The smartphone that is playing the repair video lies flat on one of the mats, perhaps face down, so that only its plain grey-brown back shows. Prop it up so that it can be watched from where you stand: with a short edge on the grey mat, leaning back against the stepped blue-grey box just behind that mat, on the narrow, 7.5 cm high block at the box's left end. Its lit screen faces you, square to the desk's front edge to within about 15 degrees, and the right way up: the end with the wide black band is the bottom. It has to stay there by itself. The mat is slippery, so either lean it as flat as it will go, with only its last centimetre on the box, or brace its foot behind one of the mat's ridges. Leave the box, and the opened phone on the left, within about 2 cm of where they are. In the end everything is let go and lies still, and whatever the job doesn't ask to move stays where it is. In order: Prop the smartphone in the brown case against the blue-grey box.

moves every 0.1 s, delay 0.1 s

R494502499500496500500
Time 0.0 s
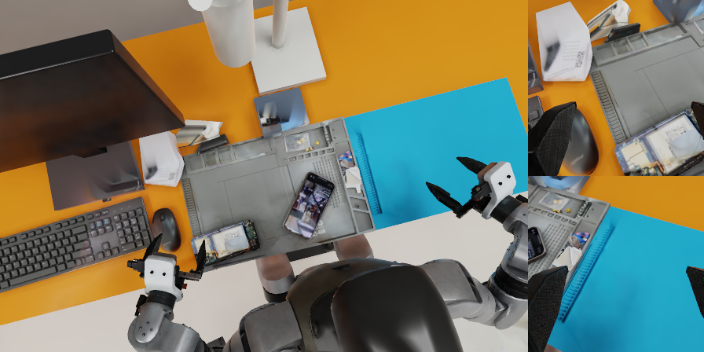C584 R591657269448558563580507560083e608649205 L459658237512559580599499486082e476654174

R489504499500492499500
R476509498501482498500
R467513496501474497500
R459516495501467496500
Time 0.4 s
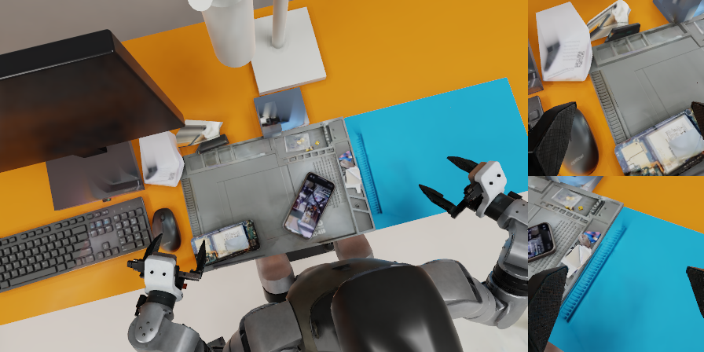C584 R586659268441558556572507569083e608649206 L459658237512559580599499486082e476654174

R456517495501465495500
R454518494501464495500
R455519493501464496500e509491528
R455520492501464496500e508491534
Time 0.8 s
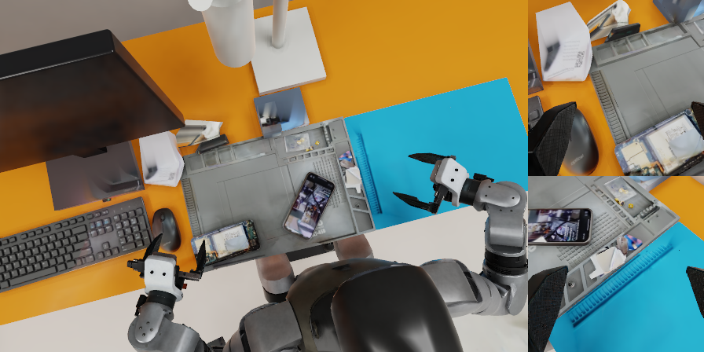C584 R571664267426561529539503592083e610648213 L459658237512559580599499486082e476654174

R455519492500464496500
R455519488500465496500
R459521484500466494500
R461522477499466492500
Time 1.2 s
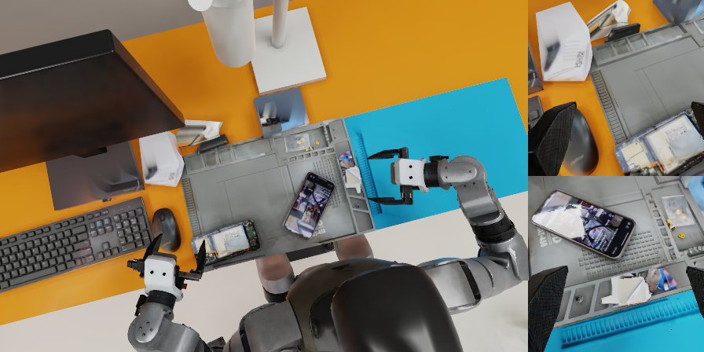C584 R555670265423564498497500600083e611646227 L459658237512559580599499486082e476654174

R463521473500465490500
R466521469500465489500
R467522469500466488500
R467522469499466488500e463502544
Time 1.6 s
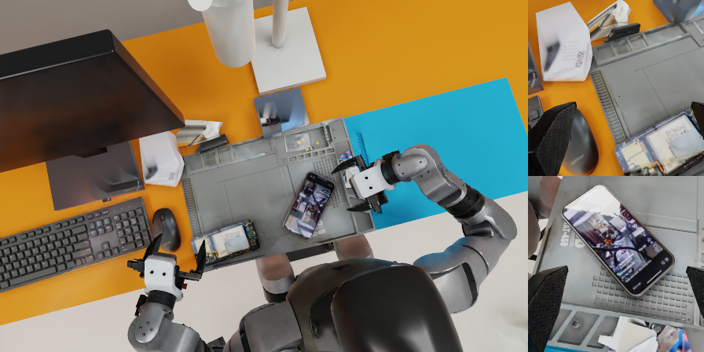C584 R540676256439572467452500588083e602647244 L459658237512559580599499486082e476654174

R467522470500466487500e456500543
R470522470500466487500
R470522471501467488500
R476523478502473489500
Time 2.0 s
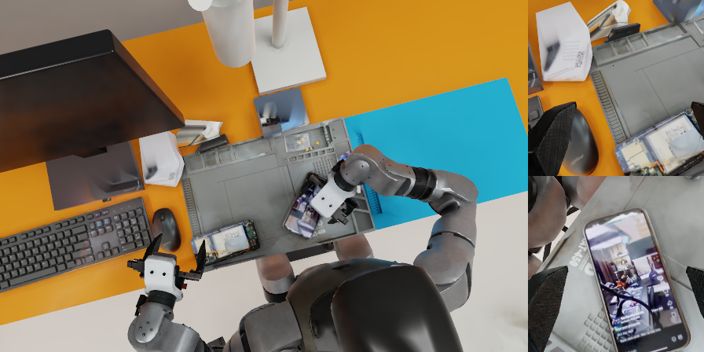C584 R528681247463578449424506565083e588648257 L459658237512559580599499486082e476654174

R481522484502477491500e457494516
R490519493502487494500e475491511
R495514497501493498500
R498506497500497500500
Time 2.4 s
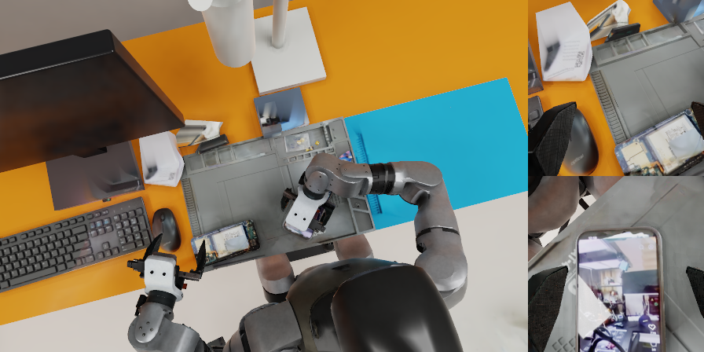C584 R522689243484582445412514546083e574647262 L459658237512559580599499486082e476654174

R497499499
R497497500
R496496500
R496496501
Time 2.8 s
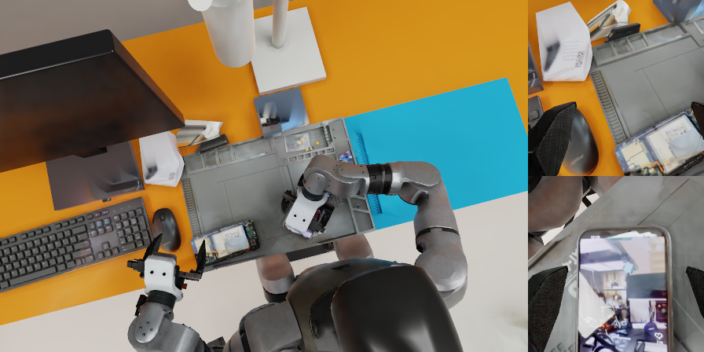C584 R523691242485582444412515545083e574647262 L459658237512559580599499486082e476654174

R496495500
R497496500
R498497500
R498498500
R499498500
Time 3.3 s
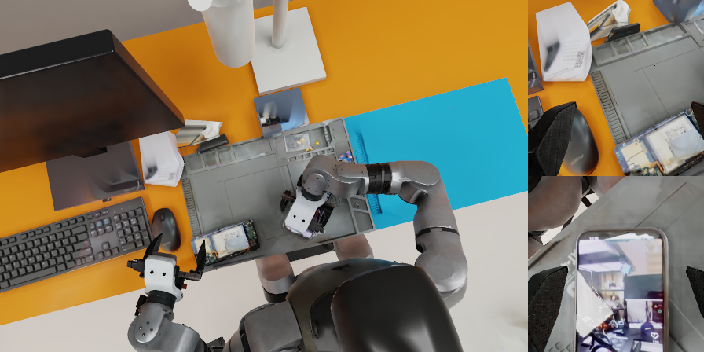C584 R522690242485582445411514544083e574647262 L459658237512559580599499486082e476654174

hold
hold
hold
hold
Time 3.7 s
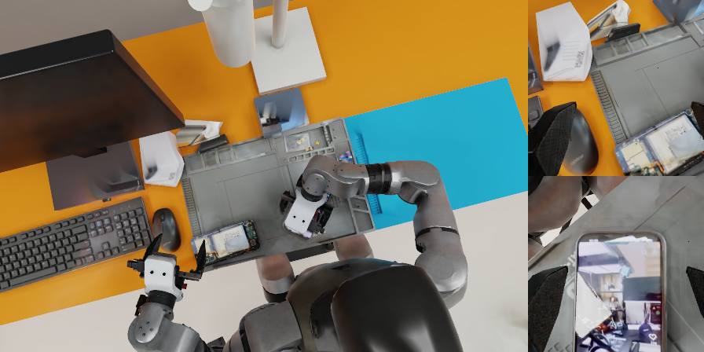C584 R522690242485582445411513544083e574647262 L459658237512559580599499486082e476654174

R502504501
R503507501
R502510501
R503513501
R503512500e501498501
R503511499e501496502
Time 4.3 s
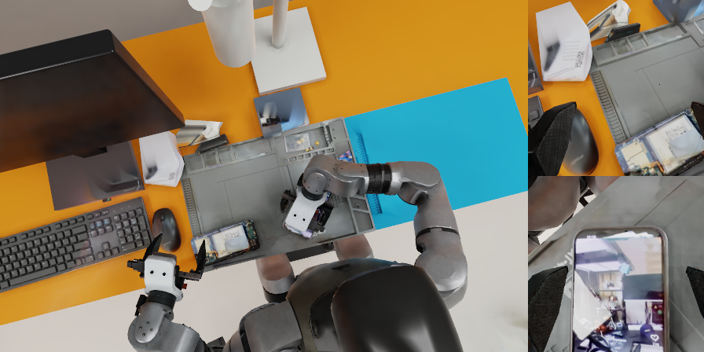C584 R522692242484582444411513544083e574647262 L459658237512559580599499486082e476654174

R505507497
R507505495
R507503496499501500500
R507503495
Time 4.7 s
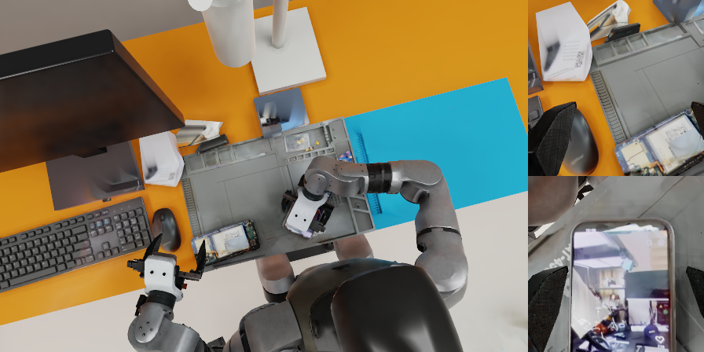C584 R523694242484582445411512544083e575647262 L459658237512559580599499486082e476654174

R506503495500500502500
R504504496501500503500
R503505497502499504500
R502506498503499505500
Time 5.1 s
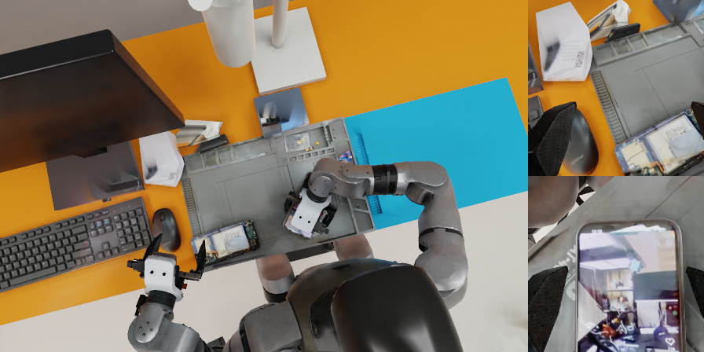C584 R524694241480582446412509546083e578647262 L459658237512559580599499486082e476654174

R502508499504499505500
R501509499503499505500
R501507498502499503500
R502505499
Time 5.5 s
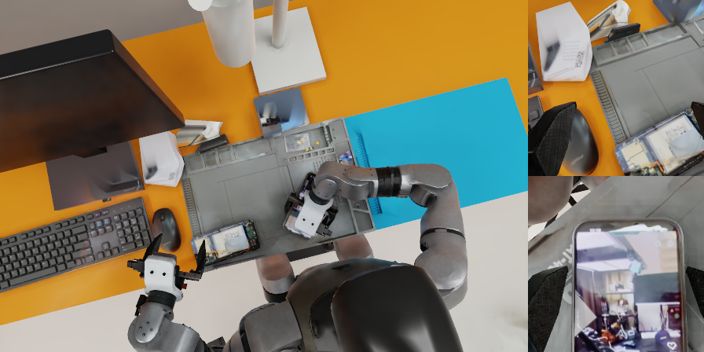C584 R524696241476582448411502545083e580648261 L459658237512559580599499486082e476654174

R503504500
R503504498
R503504498
R503504498
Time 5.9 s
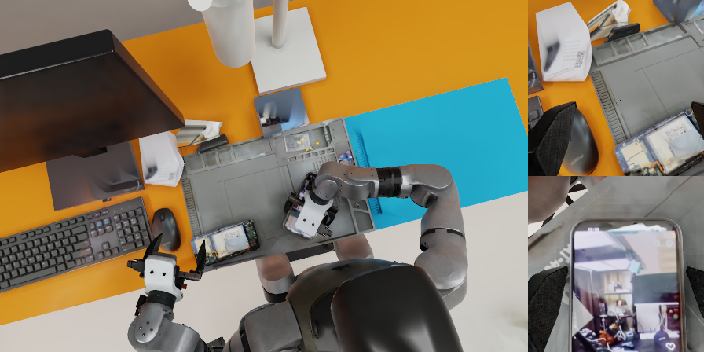C584 R524696241475582449411501546083e580648260 L459658237512559580599499486082e476654174

R502502499
R502502499
hold
hold
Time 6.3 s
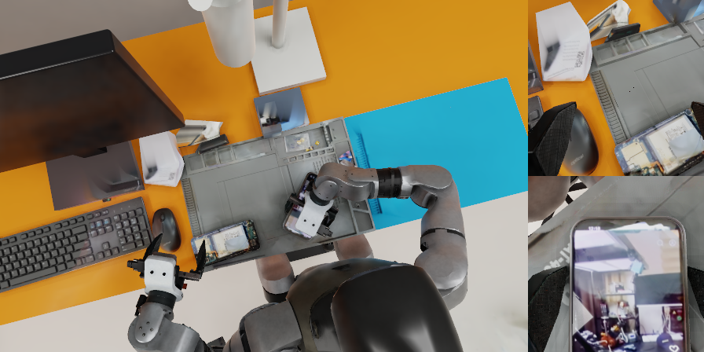C584 R524697241475582449411501545083e580648260 L459658237512559580599499486082e476654174

hold
hold
R500500500500500500460
R500500500500500500460
R500500500500500500460
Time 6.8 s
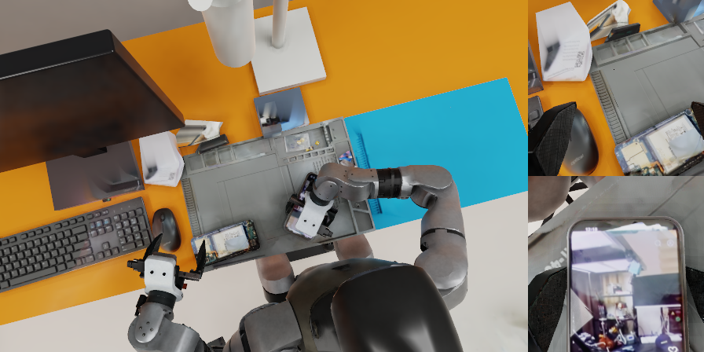C584 R524697241475582449411501545079e580648260 L459658237512559580599499486082e476654174

R500500500500500500460
R500500500500500500460
R500496501
R500491502
R497483510
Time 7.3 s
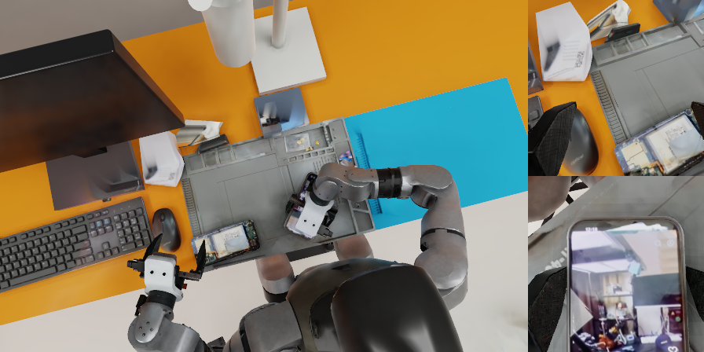C584 R525697241476582449411502545080e580647260 L459658237512559580599499486082e476654174

R492475519500502502490
R487473526499510505490
R486476530497517506490
R484481531496526508490
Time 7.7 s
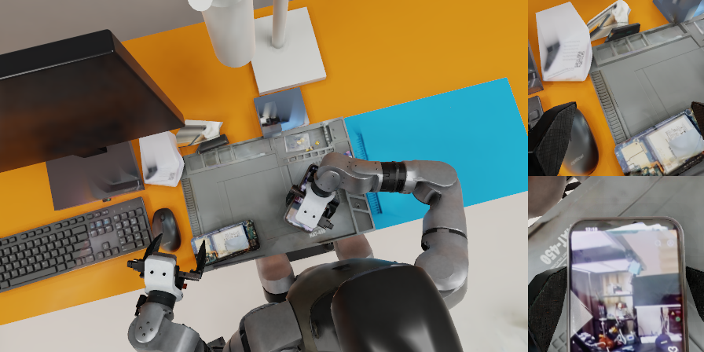C584 R524691247472582450413501550080e581645261 L459658237512559580599499486082e476654174

R483483530495531510490
R484485529495535511490
R483483529496535512490
R483483530497535512490
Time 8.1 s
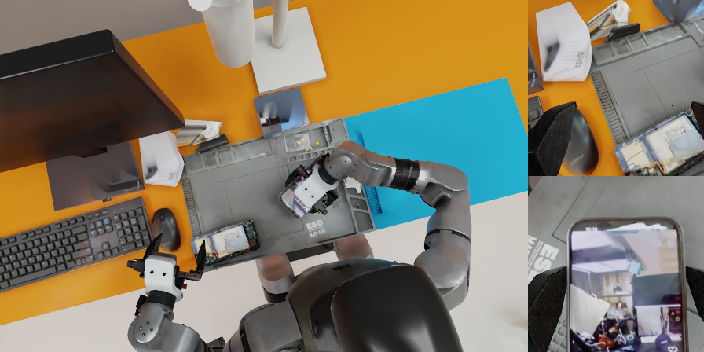C584 R520688256449576460437499578080e585646259 L459658237512559580599499486082e476654174

R483483530497535512490
R484482531497536512490e503518485
R484482531496536512490e498521484
R485481530498536512490
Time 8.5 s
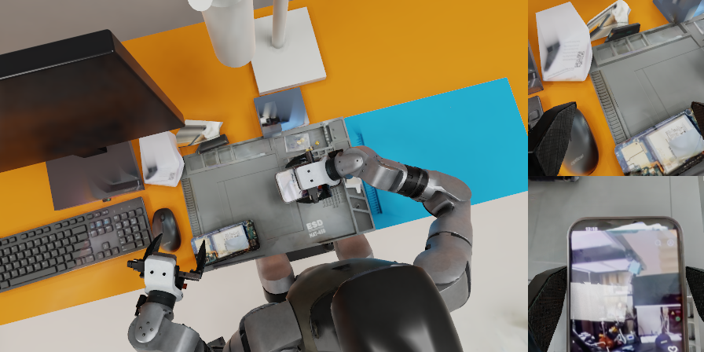C584 R516685265429568483475499597080e588651254 L459658237512559580599499486082e476654174

R488482530499536510490
R491483523501535509490
R493484519503535508490
R496485515505536506490
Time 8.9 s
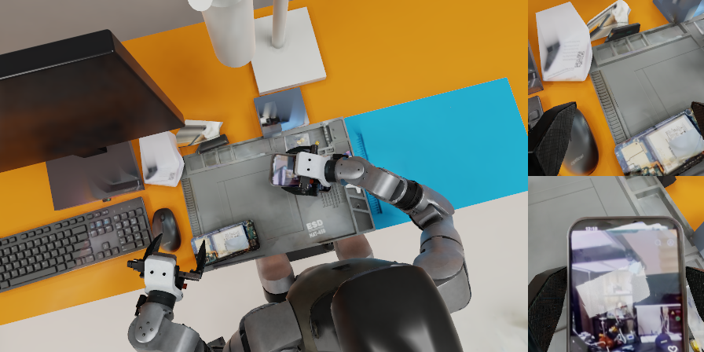C584 R512682272421560514518500598080e584660247 L459658237512559580599499486082e476654174

R496486512506536505490
R497486511506536504490
R500487512507536503490
R500487512507537503490
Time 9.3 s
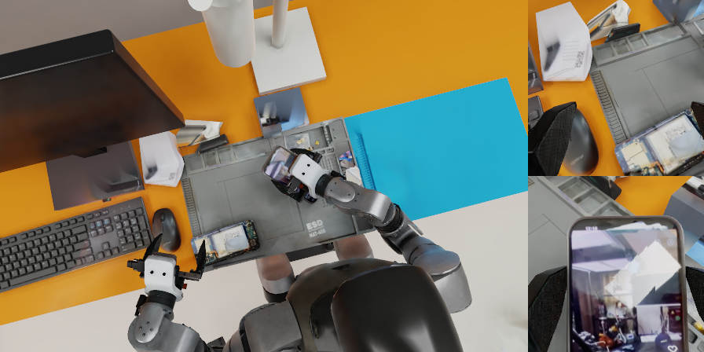C584 R510679275432555549558500581080e573669235 L459658237512559580599499486082e476654174

R499490506506523502490e477504478 Le500500500
R496491502504509502490e491501493 Le500500500
R497493500504501501490e502500503 Le500500500
R493493497502498503490e502499504 Le500500500
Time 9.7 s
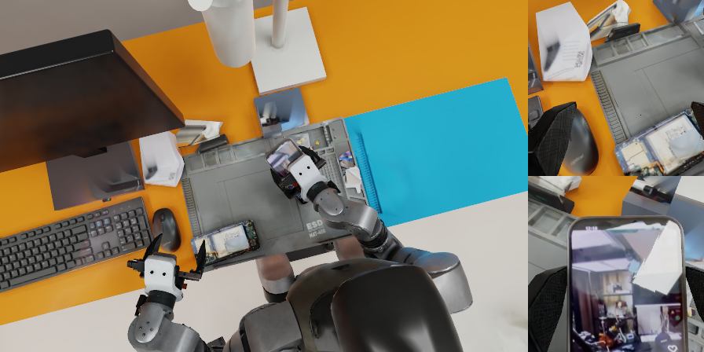C584 R512678279449552568578496562080e566671228 L459658237512559580599499486082e476654174

R491493496502498503490e502499505 Le500500500
R490493495501497503490e501499506 Le500500500
R493495496501498502490e502499506 Le500500500
R496495500501512503490
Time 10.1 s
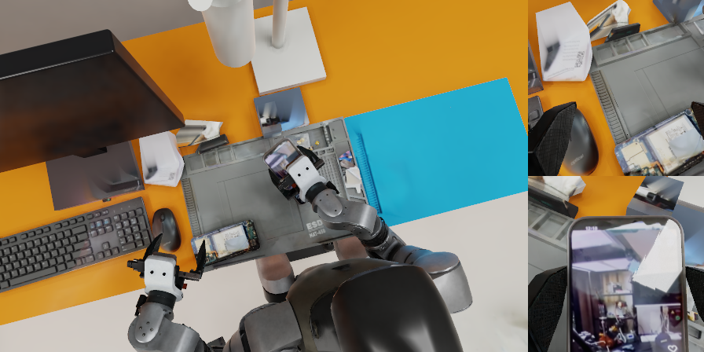C584 R510677278447550568578496563080e566671229 L459658237512559580599499486082e476654174

R498496502501512502490e490500493 Le500500500
R499497501501509502490e494500497 Le500500500
R505501503502503498490e506500506 Le500500500
Re505500506 Le500500500
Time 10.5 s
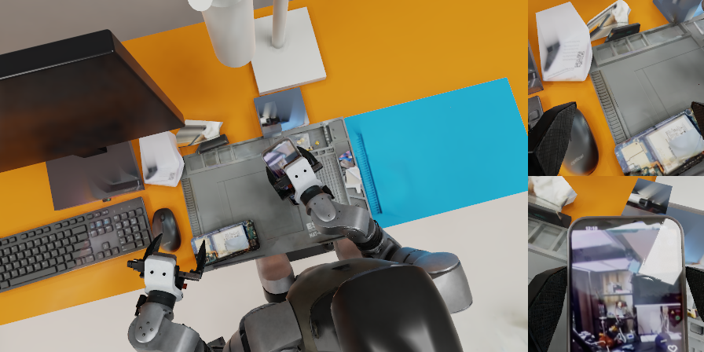C584 R510676279454548574584497554080e564671228 L459658237512559580599499486082e476654174

Re504499507 Le500500500
Re504499507 Le500500500
Re505499508 Le500500500
R500499502501512501490
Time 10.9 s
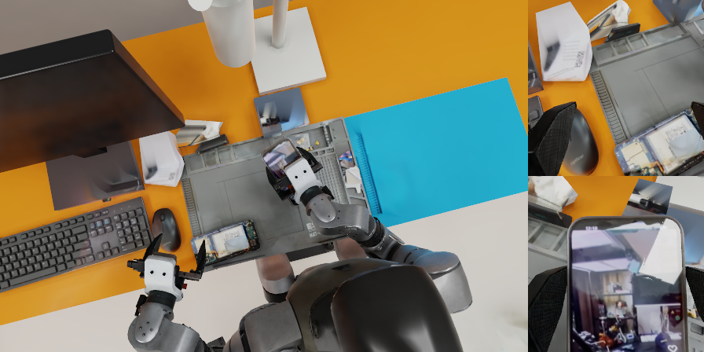C584 R510676279453548574584497555080e565670229 L459658237512559580599499486082e476654174

R500499503501512501490e491500497 Le500500500
R499499502501509501490e495499500 Le500500500
R505501503501504498490e504499507 Le500500500
Re505499508 Le500500500
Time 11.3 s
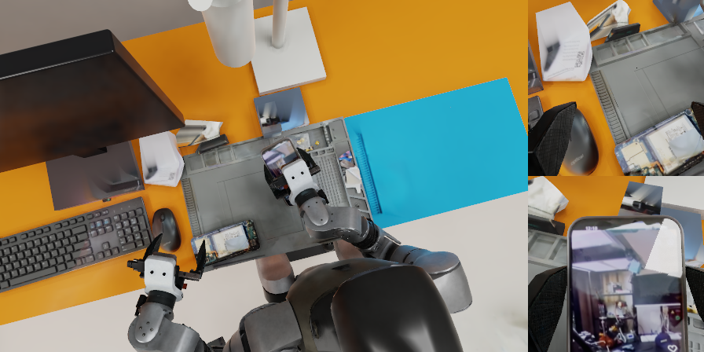C584 R509675279461547579589497546080e564670229 L459658237512559580599499486082e476654174

Re505499508 Le500500500
R500499503501512501490
R500499503501512501490e491499498 Le500500500
R500499502501509501490e495499501 Le500500500
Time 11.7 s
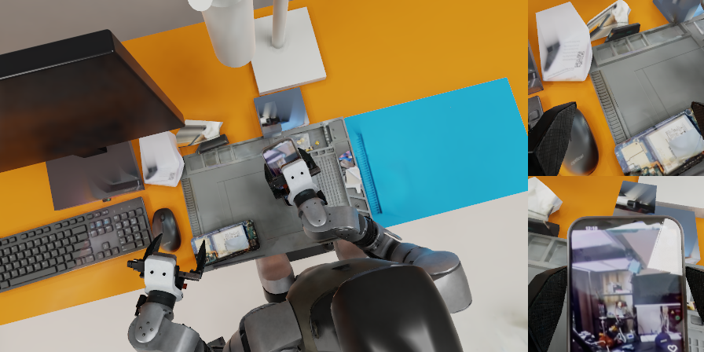C584 R509675279464547581591499541080e564670231 L459658237512559580599499486082e476654174

R505504504502510499490
R502503502501507500490e499499502 Le500500500
R500502501501504500490e500499504 Le500500500
R503500502e504499508 Le500500500
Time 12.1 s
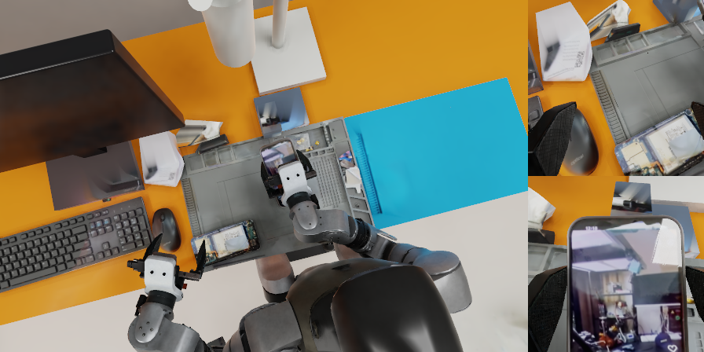C584 R509676280471545584595499533080e562670230 L459658237512559580599499486082e476654174

R501503502501507500490
R500507501500507501490
R501509501500506500490
R504506502501503499490
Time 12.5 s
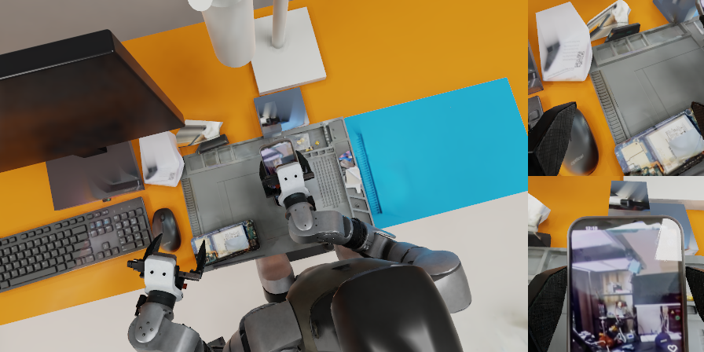C584 R508677280475545586596500528080e561669231 L459658237512559580599499486082e476654174

R503503501
R503501501
R503501501
R503501502
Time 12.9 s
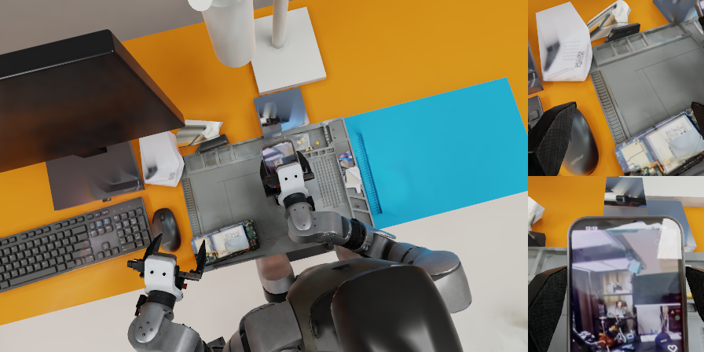C584 R509678280477545586597499526079e561670230 L459658237512559580599499486082e476654174

R503500501
R502500501
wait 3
R499500505
R497500510
R495501518500502500490
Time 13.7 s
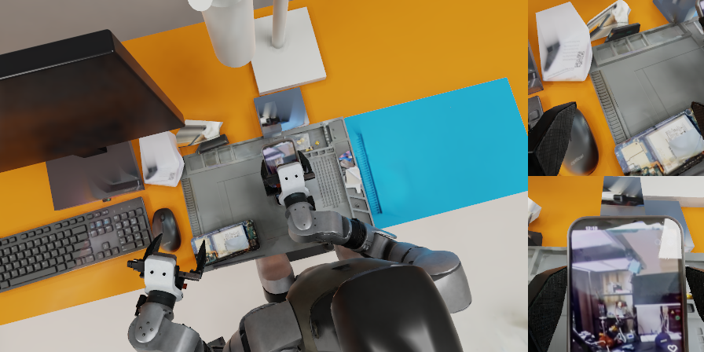C584 R509678281478544587597498526079e561669231 L459658237512559580599499486082e476654174

R494503524499503501490
R493504523498502501490
R495505520
R497507512
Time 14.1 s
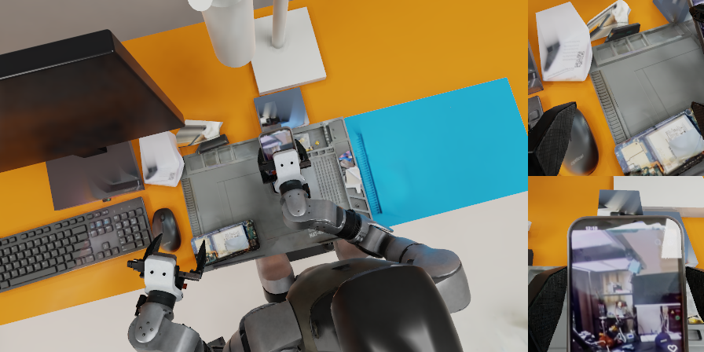C584 R507679288480544588597498523079e559668234 L459658237512559580599499486082e476654174

R497508505
R497506501e497500496
R498504501
R499501501
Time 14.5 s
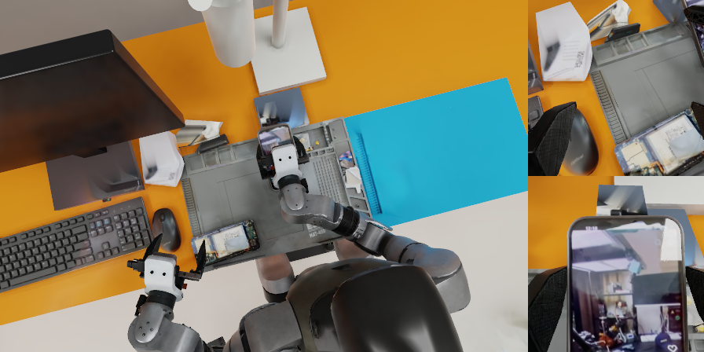C584 R507681290480545587597498523079e558667235 L459658237512559580599499486082e476654174

R500500502
hold
hold
R500500501499501501514
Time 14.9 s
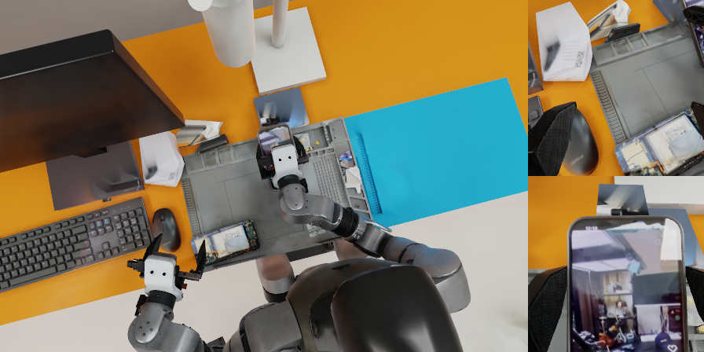C584 R507682290480545587597498523079e558668235 L459658237512559580599499486082e476654174

hold
hold
hold
hold
